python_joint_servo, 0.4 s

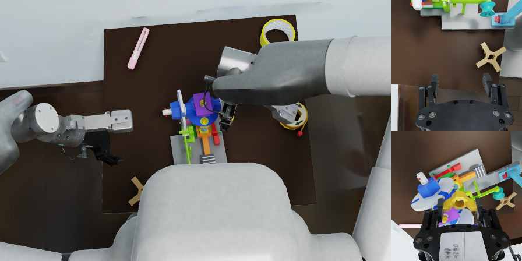R joints 102 20 -125 -98 -81 -58 -2, 355 -61 237, -3 1 -100, -95 31 3, 47. L joints -56 73 89 -111 -29 21 -41, 308 201 193, 7 -49 -87, -99 -13 -1, 67. Camera 10 23 1291, 28 -1 -96, -3 -100 0
right.servo_j([1.786, 0.348, -2.183, -1.705, -1.408, -1.010, -0.033])
right.gripper.move(0.047)
left.servo_j([-0.969, 1.280, 1.545, -1.930, -0.500, 0.373, -0.724])
left.gripper.move(0.067)

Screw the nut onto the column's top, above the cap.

right.servo_j([1.871, 0.175, -2.251, -1.566, -1.673, -0.913, -0.387])
right.gripper.move(0.034)
left.gripper.move(0.068)
